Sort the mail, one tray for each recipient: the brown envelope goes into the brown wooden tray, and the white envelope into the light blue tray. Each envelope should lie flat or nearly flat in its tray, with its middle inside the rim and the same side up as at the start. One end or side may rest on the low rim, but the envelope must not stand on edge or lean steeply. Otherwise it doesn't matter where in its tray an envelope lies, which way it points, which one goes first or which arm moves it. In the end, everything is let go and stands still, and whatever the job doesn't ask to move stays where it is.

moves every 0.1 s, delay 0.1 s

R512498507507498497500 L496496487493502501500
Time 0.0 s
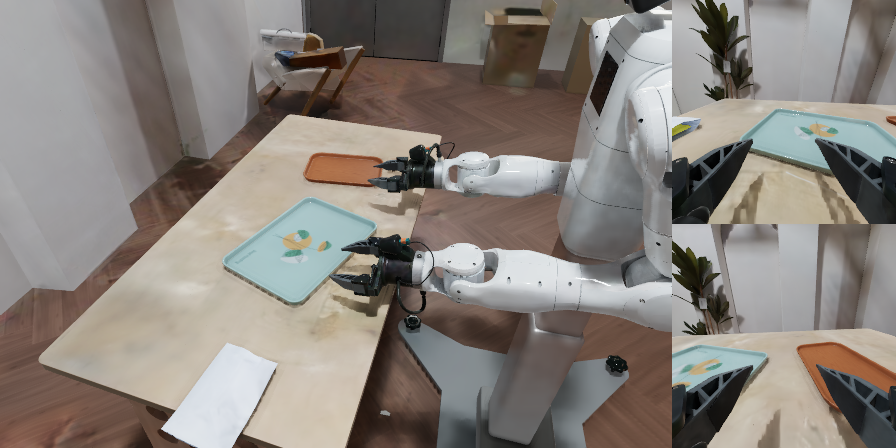C537 R522653502405514528529505595080e659628463 L497658418407517533533495594079e629627368

R523497514514495494500 L491493474485505503500
R529497518516494492500 L488490466482505504500
R530496518516495492500 L489491467483505504500
R529495518516495493500 L490491468483505504500
R529496517516494493500 L489492467482505503500
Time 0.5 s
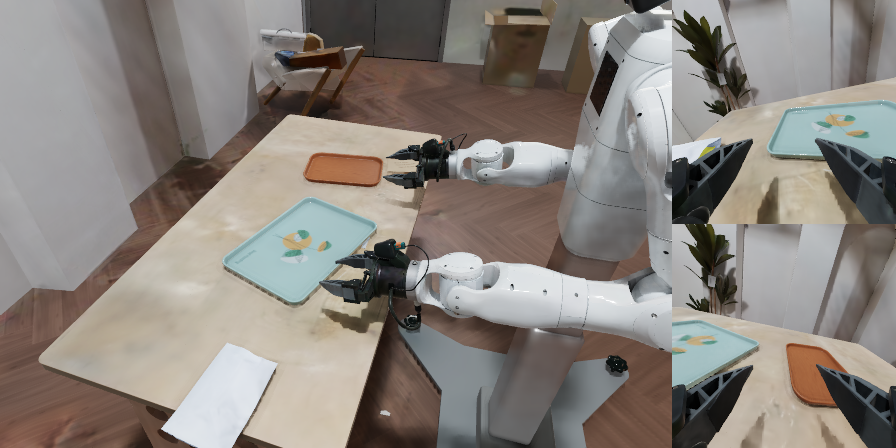C537 R535651510405519524519476595080e670624472 L492654403409522536541524588079e625626356

R530497517517494492500 L489492468482505503500
R530497517517494492500 L489492467482505504500
R529497517516494492500 L490495467483505504500
R529498518516495493500 L489496467483505503500
R529498518517495493500 L489498467482505503500
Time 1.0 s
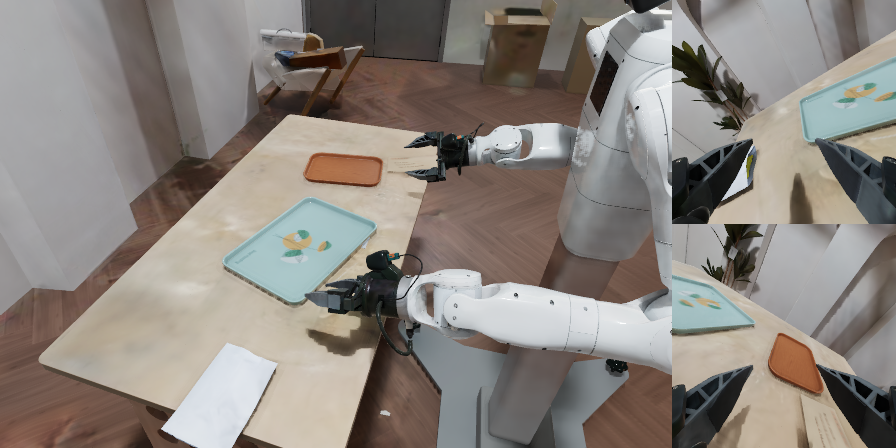C537 R549650519405525521504447585080e683615482 L486650387411528537546552572079e619621342

R529500517517494492500 L489498467482505504500
R529499517516494492500 L490500467482506503500
R530500517516494492500 L490501467482505503500
R530501517516494492500 L489501466482505503500
R529502518516495492500 L490503467483505503500
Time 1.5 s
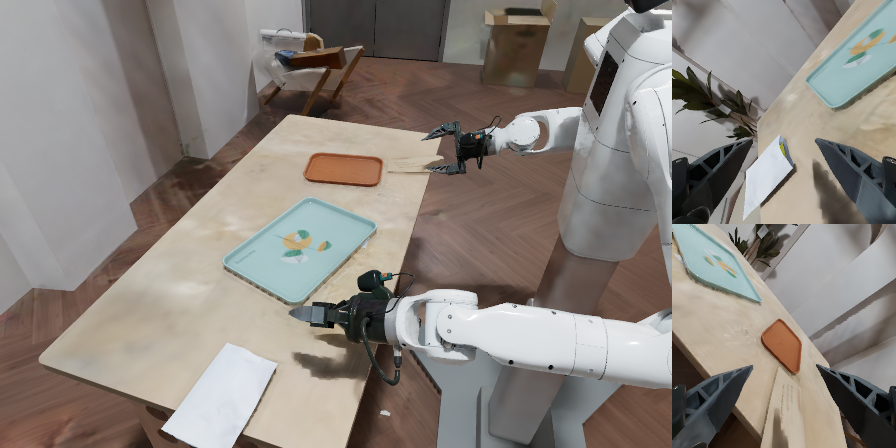C537 R564650527407532519487425565080e694603488 L481650371413534535548574546079e613613330

R529501518516495493500 L489502466483505503500
R529501518516494493500 L490503467482505503500
R530502518517494492500 L489502466482505503500
R530502519517495492500 L490503466483505503500
R518501511509498495500 L494502479490502502500
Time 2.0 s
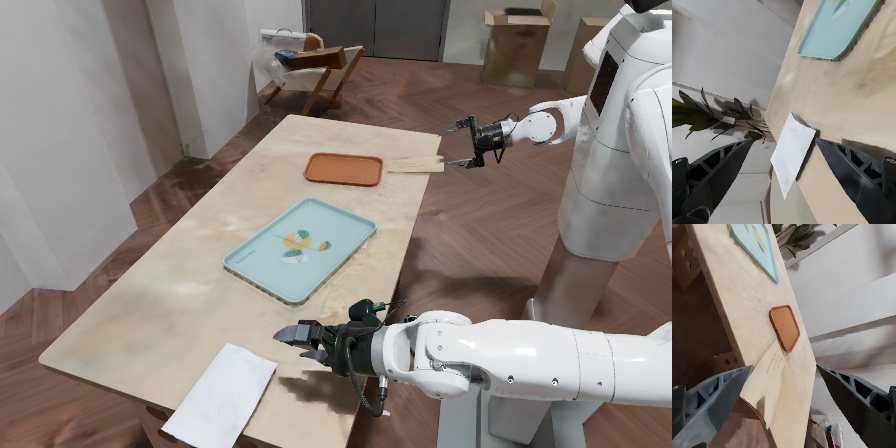C537 R579651536410538520471412537080e700592491 L475650355414540532546587516079e608606321

R516501510507498496500 L495502482491502501500
R517500510510496496500 L494502481489503501500
R519501512510497495500 L493501479489503502500
R511501507505498497500 L496500489494502501500
R508500505504498498500 L497501490495501501500
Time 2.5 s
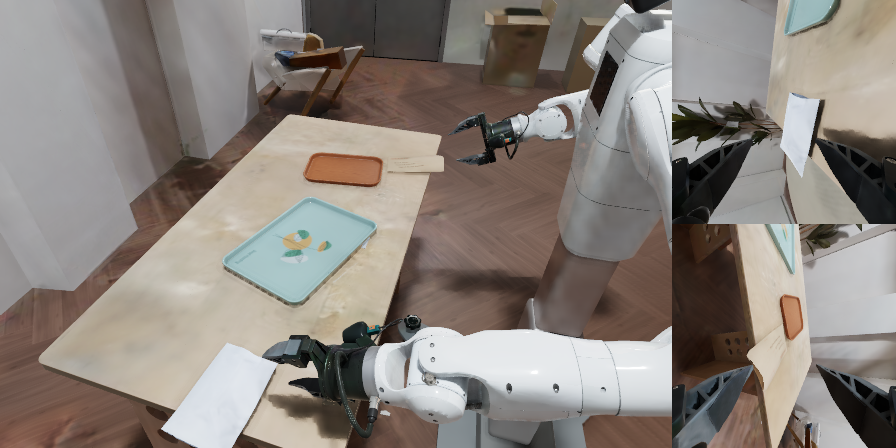C537 R586651541412542522464410524080e703586491 L473651347414542529544590500079e604601318

R509500506506498498500 L497501490495502501500
R509501506505498498500 L496501490495502501500
R508501505504499498500 L496500491495501501500
R507500504504499498500e502503492 L497500493496501501500
R507500504504499498500e501504490 L498500493496501501500
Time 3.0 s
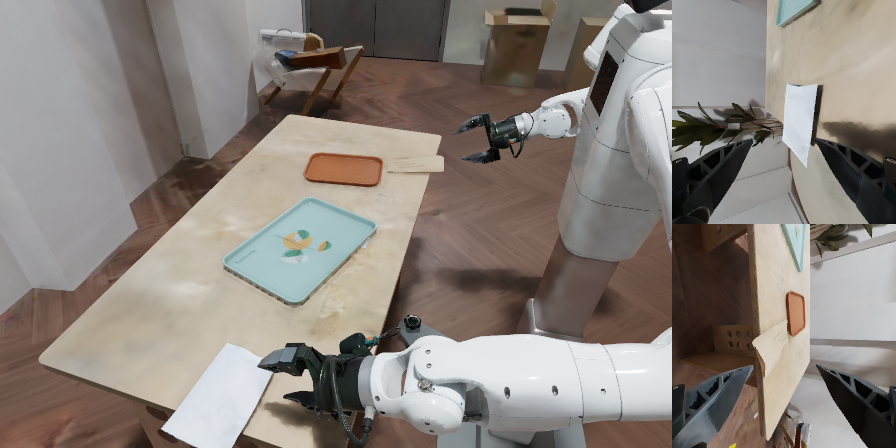C537 R590651543413543522459410515080e704584491 L471651342414543528543590492079e603599317

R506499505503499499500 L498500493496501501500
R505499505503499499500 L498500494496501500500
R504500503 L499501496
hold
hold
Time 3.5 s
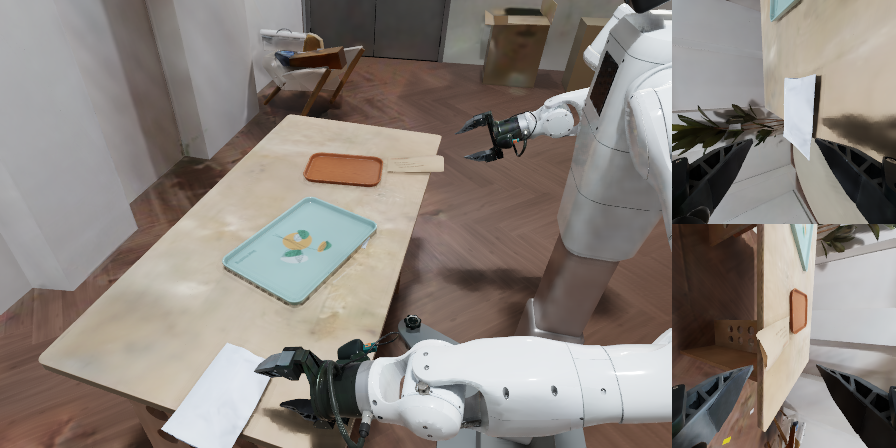C537 R592651544413543523458410511080e704586489 L471651340414544527542590487079e601599317

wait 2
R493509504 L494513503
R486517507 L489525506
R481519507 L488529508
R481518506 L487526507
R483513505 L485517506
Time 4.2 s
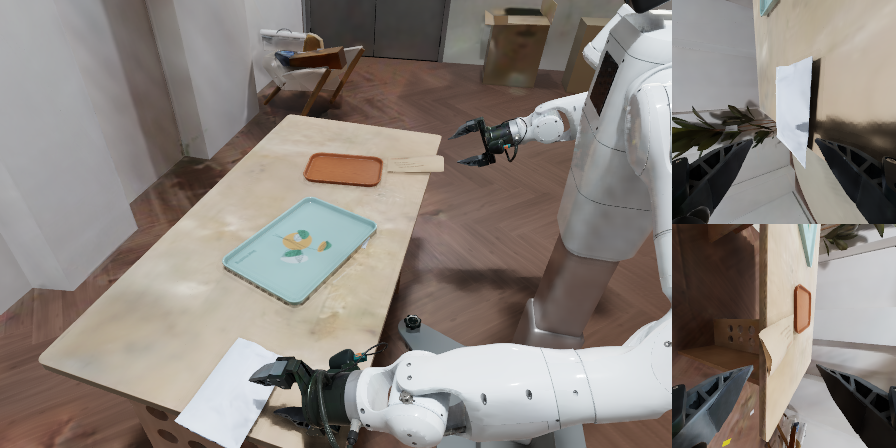C537 R586658547413543523458410511080e700591493 L466662342415545527542590486079e596603321

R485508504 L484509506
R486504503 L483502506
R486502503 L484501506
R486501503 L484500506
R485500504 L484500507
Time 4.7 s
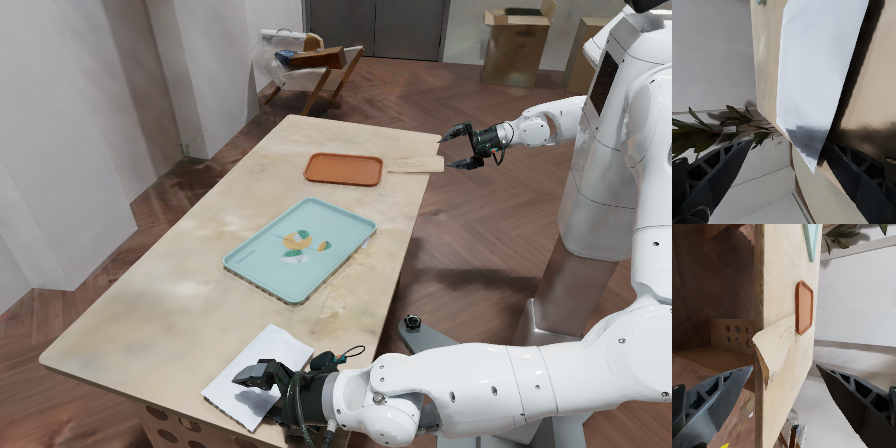C537 R579661549413543523458410511080e695596497 L458664344414544527542590486079e588607326

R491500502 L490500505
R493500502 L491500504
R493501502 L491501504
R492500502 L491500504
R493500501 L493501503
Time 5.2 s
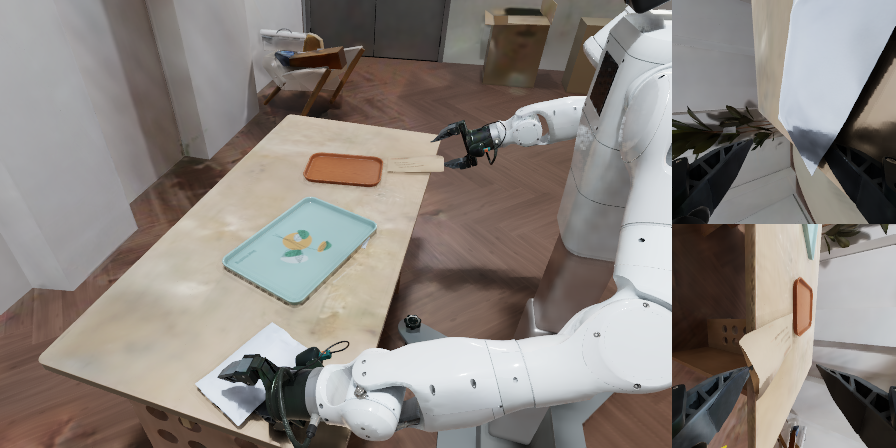C537 R575661550413543523458410511080e693598499 L453664346414544527542590486079e583608329

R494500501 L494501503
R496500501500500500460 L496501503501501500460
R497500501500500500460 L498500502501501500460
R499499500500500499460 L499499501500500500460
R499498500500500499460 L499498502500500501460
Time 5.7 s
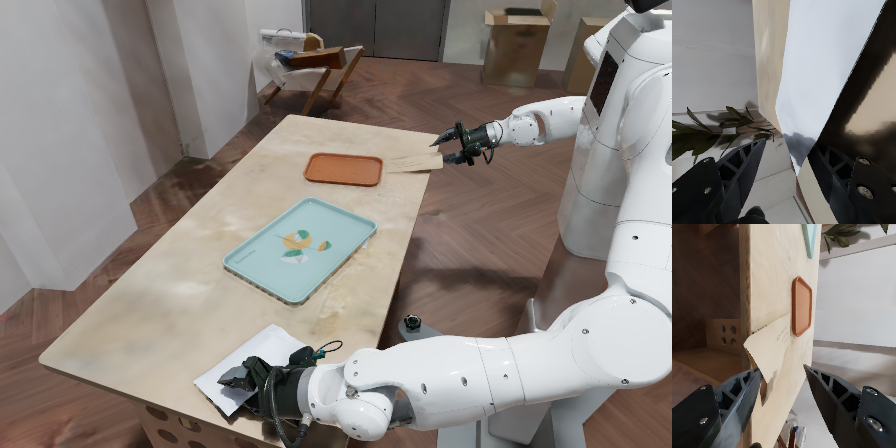C537 R574661551413544523458410511034e692598500 L451664347415544527542590486033e581608331

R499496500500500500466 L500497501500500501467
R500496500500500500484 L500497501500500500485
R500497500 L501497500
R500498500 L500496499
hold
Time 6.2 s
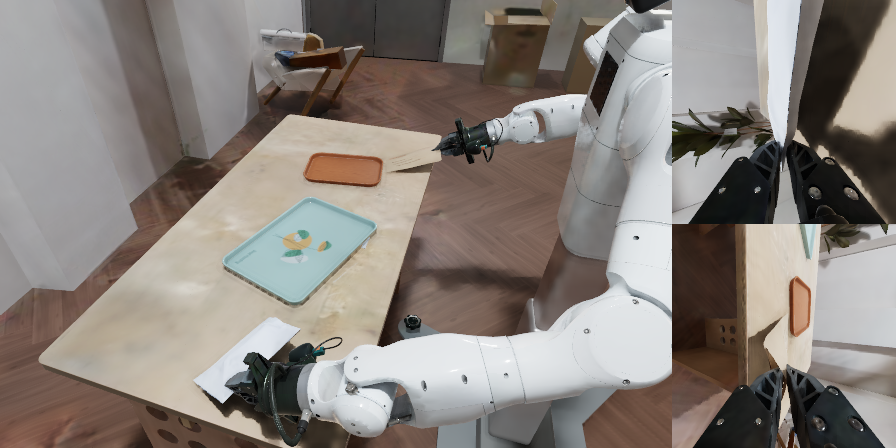C537 R573659551413543523458410510002e692598500 L451662347415544528542590486004e582608330

hold
hold
hold
R503494499501500506499 L501487502503500508497
R506486498503500513499 L502474504506500515497
R499483499503501513499 L507475515504500512497
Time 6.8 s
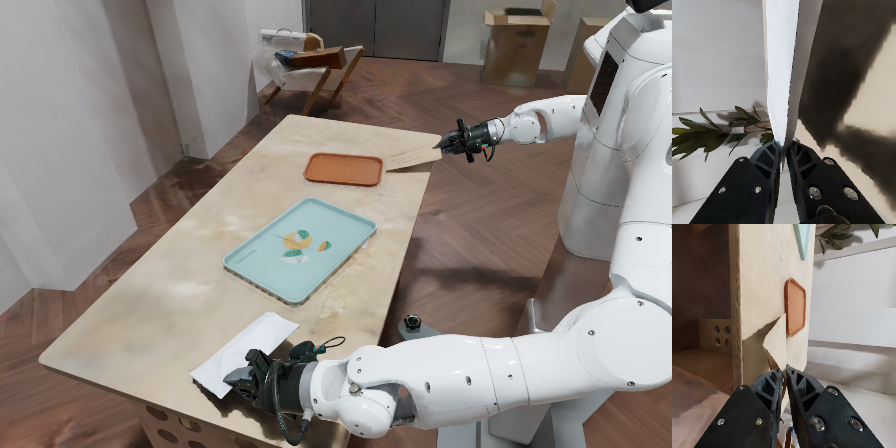C537 R574655550409534524467406508002e693598499 L451656348410532529531595490003e584608330

R488481500502502510499 L510477526502500507497
R488486499502501506499 L507485521502501504497
R495494498 L503496508
hold
R499498500
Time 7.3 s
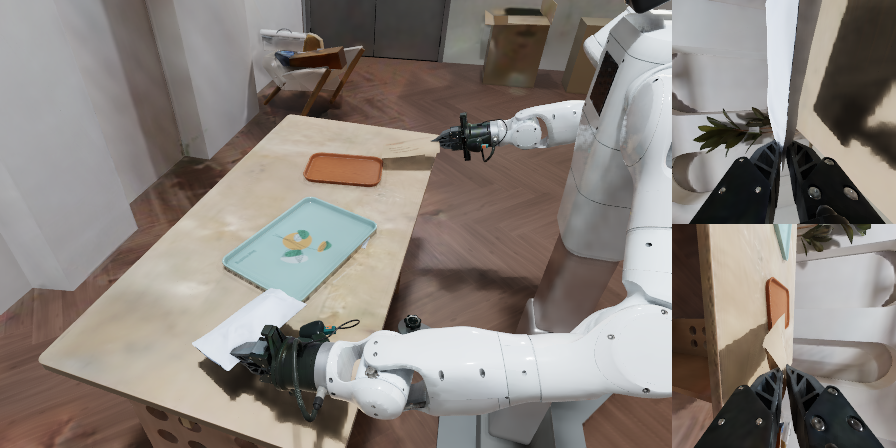C537 R571651550407526526475403506002e692601496 L453650354408526530525597492003e588610329

R499498500
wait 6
R487500498 L502500515
R475500496 L505500530
R469499494499501500499 L507501539
R479499495 L505501527
R479499494 L505500527
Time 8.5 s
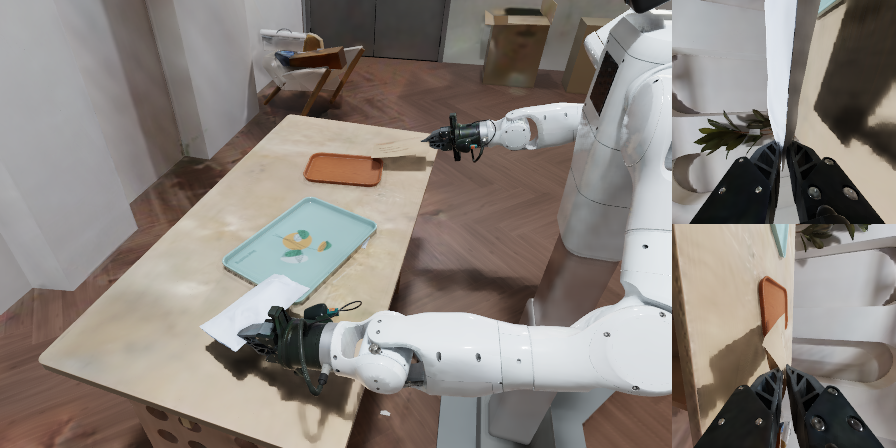C537 R561650548407526527475403507002e687605498 L455650366408526530525597493003e589612331

R474501495 L505500532
R469500495500501500499 L506500540
R479500496 L504499527
R480500495 L504498526
R475502496 L504499531
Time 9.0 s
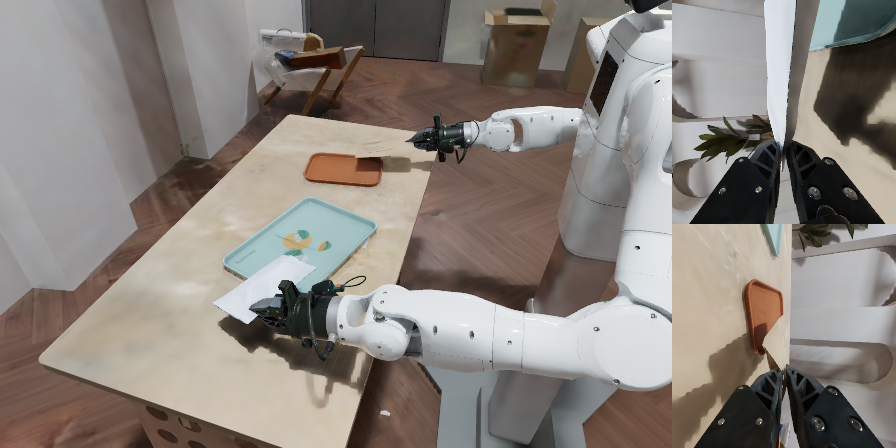C537 R550650546408526528475403507002e679611500 L457650379408526529525597492003e590615336

R470500495 L505499540
R479500496500501500499 L504498528
R480500496 L504498527
R475502495 L504499532
R470500494500501500499 L506499540
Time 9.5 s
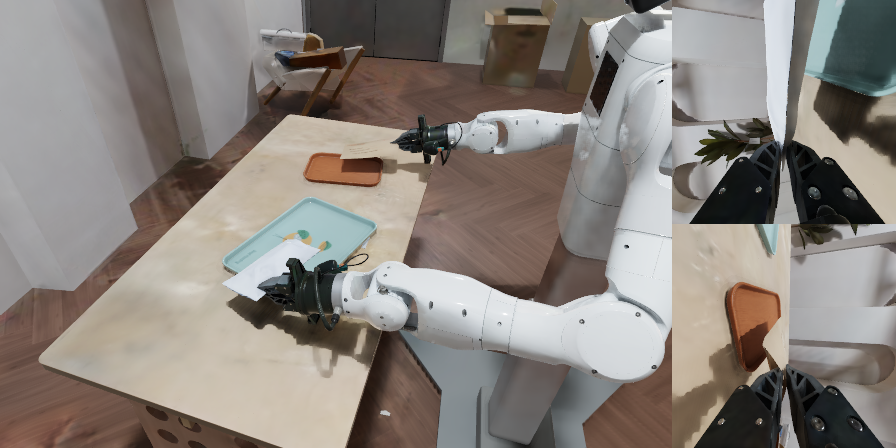C537 R537649544408526529476403507002e670616501 L459650395408526529525597492003e589619341

R479501496 L504498527
R480501496 L503498526
R477503497 L504498531
R472502495499501500499 L506499540
R481502496 L504498527
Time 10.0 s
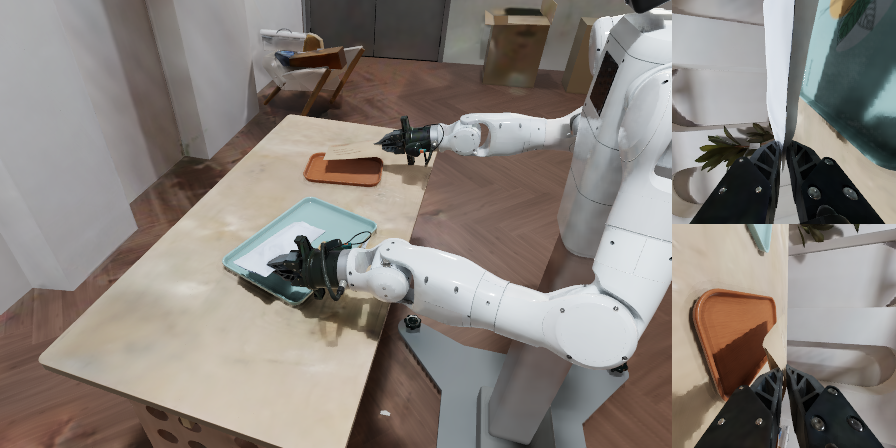C537 R524650542408525531476403508002e660620502 L462650411408526529525597492003e587622349

R488507497499500498499 L503499526
R491513499499501495499 L504501531
R491514498498501494499 L506502536
R495515498498500494514 L503512523498500496498
R499516500498500494507 L501519512497500492498
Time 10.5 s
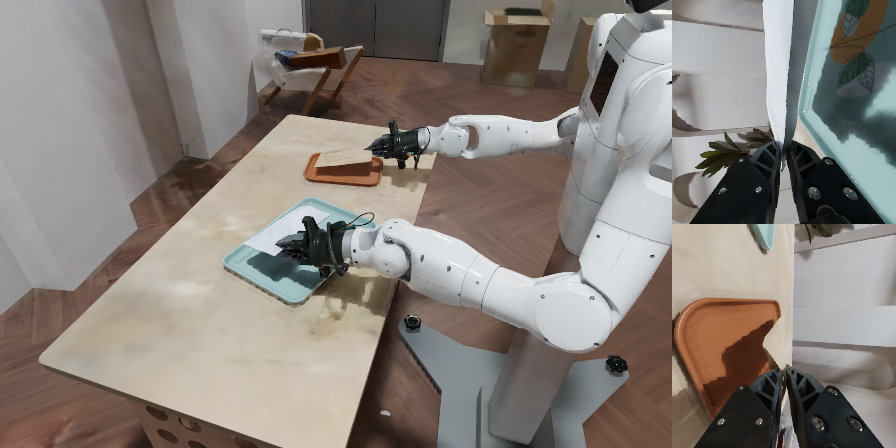C537 R519654541410532531469405510004e653622502 L464653424409528529527596492003e585624356

R501514500498500495500 L500514506497500493498
R501510500499500497510 L500511503498500494514
R501509500499500497512 L500511501498500494511
R501507500499500497507 L500508500498500496507
R501505500499500497515 L500506501498500496516
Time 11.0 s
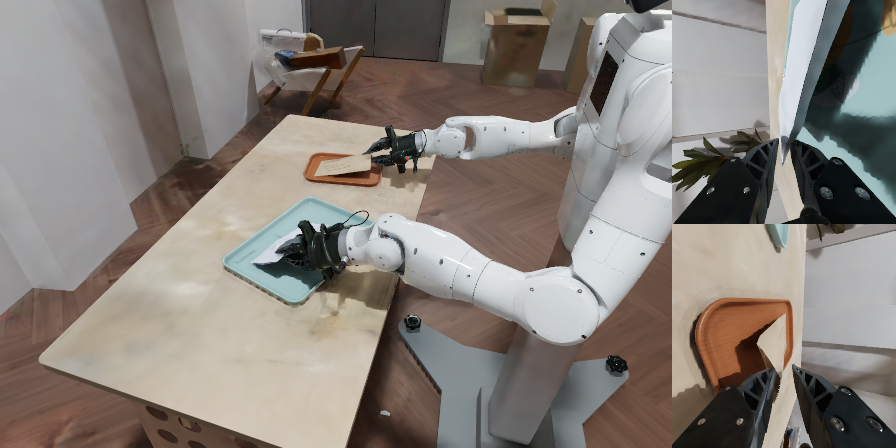C537 R520659541413538530464408512018e652622502 L464659425413540528538592488013e583624359

R502506500499500497514 L500507501498500495516
R502506500499500498508 L500505500499500496509
R502507500499500498515 L500506500499500496517
R502507500499500497514 L500507500498501495516
R502507499499500497507 L500506501498501496509
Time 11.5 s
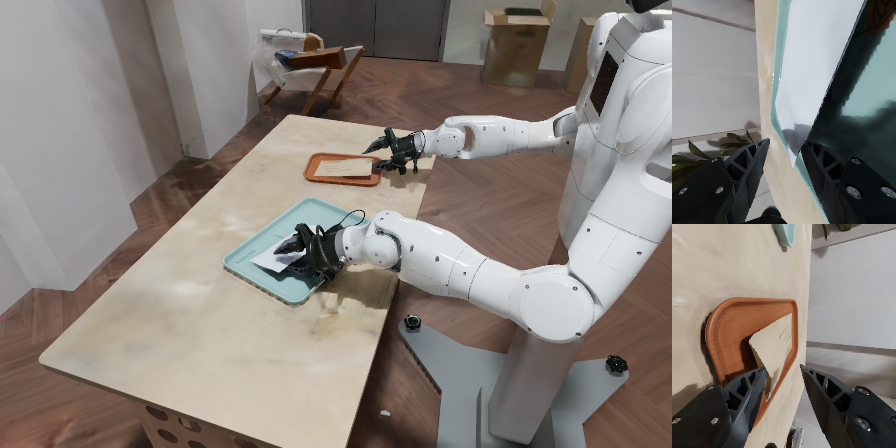C537 R520662541414542529460409513044e651622502 L465664426417548527546588486043e581623359

R501504500 L499502500
R501503500
R501502500
R501502500
R501502500
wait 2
R509498497500500500507 L509497496500500500506
R518494494500500500507 L518494494500500500506
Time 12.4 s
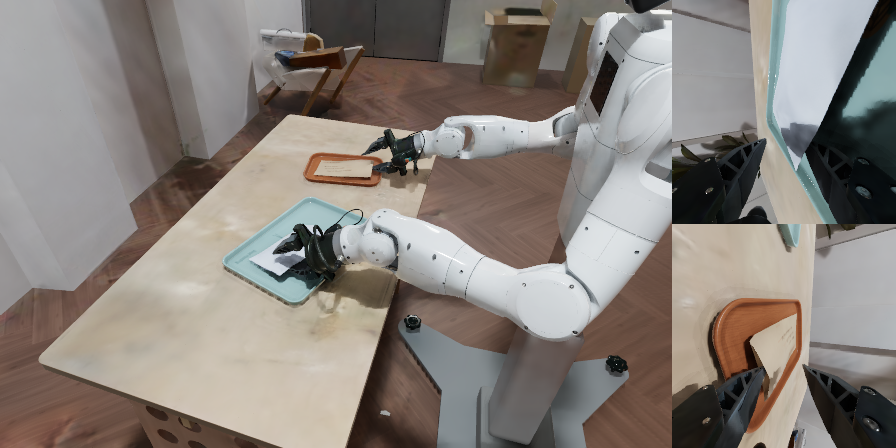C537 R522662540415543529459410514047e653622503 L466663425417550527547587485047e581623358

R522489493500500500511 L523490493500500499511
R522485493500500500508 L523486493500500500508
R522475493500500500515 L521474493500500501515
R522466493500500500512 L523468494500500500512
R522460493500500501517 L522461494501500501517
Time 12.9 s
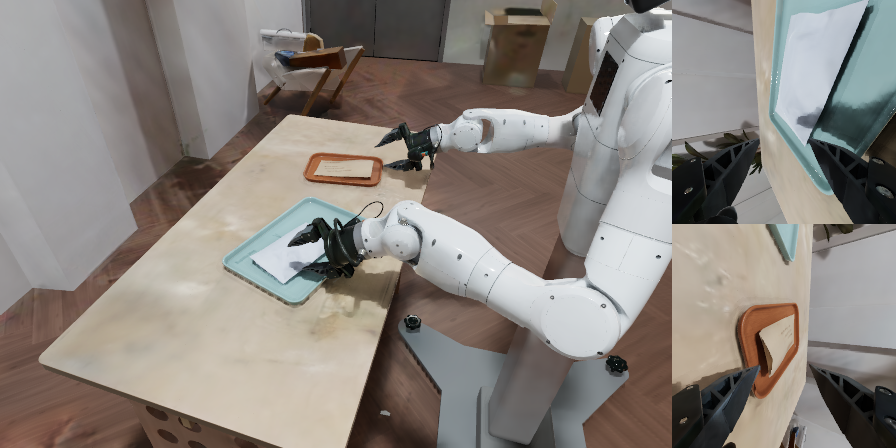C537 R533652537415544529458410514068e664618502 L477654421418551526548586484068e587622350

R522461492500500501512 L522462494501501501511
R513477495501500500506 L513478497500501500506
R504492499 L504493499
hold
hold
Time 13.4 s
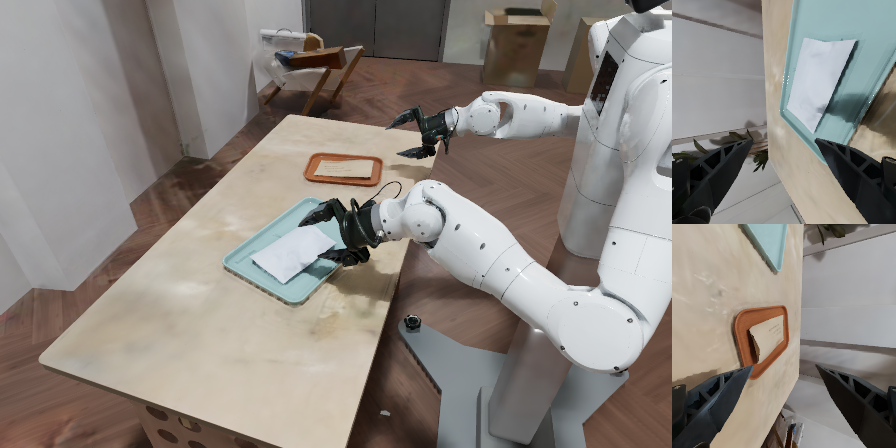C537 R538643535415544529458410514078e671615503 L482645420418551526548586484078e588620344

hold
hold
hold
hold
hold
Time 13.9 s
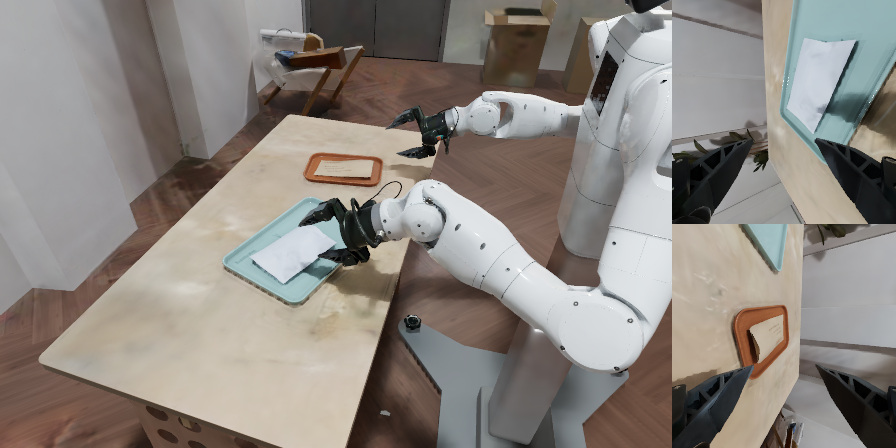C537 R538643535415544530458410514078e671615503 L482645420418550527548586484078e588620344

hold
hold
hold
hold
hold
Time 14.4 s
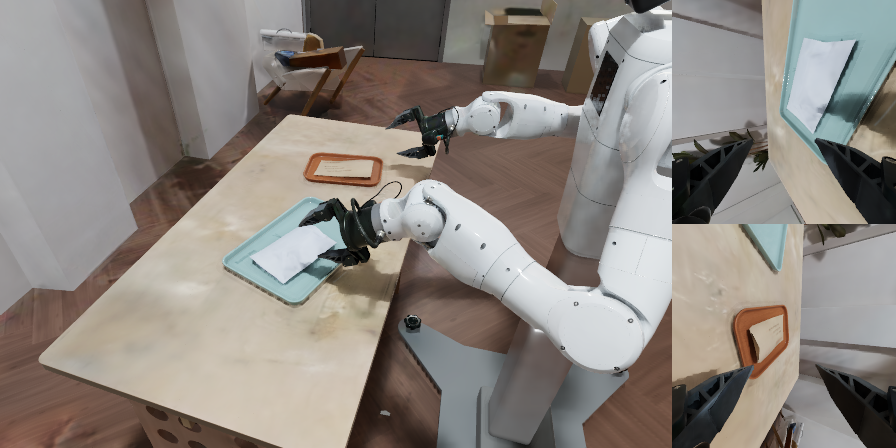C537 R538643535415544530458410514078e671615503 L482645420418550527548586484078e589620344

hold
hold
hold
hold
hold
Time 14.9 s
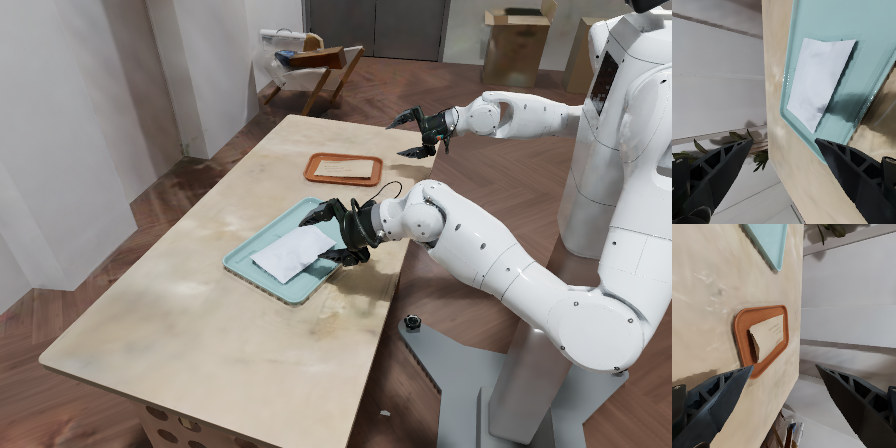C537 R538643535415544530458410514078e671615503 L482645420418550527548586484078e589620344

done
